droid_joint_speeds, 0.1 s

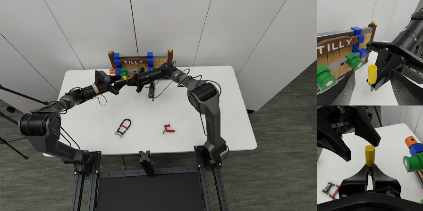R joints 28 119 -86 77 53 83, 363 82 206, 4 90 -44, 98 -11 -15, 5. L joints -4 91 -42 72 -55 -58, 358 114 246, 55 -81 -23, -77 -59 24, 52. Camera -171 -48 936, 47 -2 -88, -5 -100 0

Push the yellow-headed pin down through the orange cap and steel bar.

[0.00, 0.00, 0.00, 0.00, 0.00, 0.00, 1.00, -0.10, 0.08, -0.06, -0.11, 0.06, 0.06, 0.48]
